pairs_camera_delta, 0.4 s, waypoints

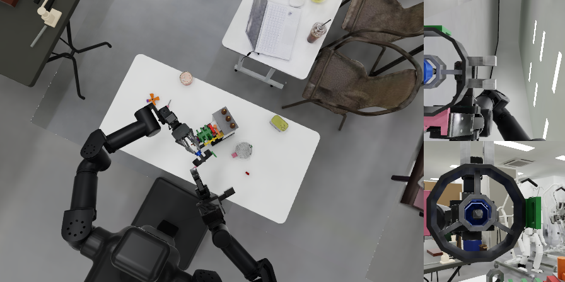R -79 131 1041, -42 -90 9, -2 11 99, 40. L -73 38 1054, 64 76 -10, -77 63 -9, 21. Camera 1383, 0 -10 -100

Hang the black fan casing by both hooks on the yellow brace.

R: position x=+0 y=+0 z=+0 rotation rx=+0.0 ry=-0.1 rz=+0.0 grip=-11 | L: position x=+4 y=+7 z=+0 rotation rx=+0.0 ry=-0.1 rz=+0.1 grip=-11
